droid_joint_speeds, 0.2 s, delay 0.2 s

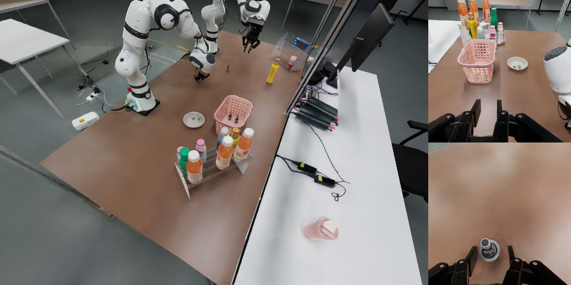R joints 28 29 30 -132 49 150 -133, 181 -36 34, -46 34 -82, 59 81 1, 49. L joints -23 11 -12 -113 -69 136 103, 525 50 344, 4 -82 -57, -100 -6 2, 28. Camera 844 -1156 876, -22 55 -81, 88 46 7

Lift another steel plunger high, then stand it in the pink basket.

[0.00, 0.00, -0.01, 0.00, 0.00, 0.00, 0.00, 0.44, 0.00, 0.00, 0.00, 0.00, 0.00, 0.00, 0.00, 0.68]
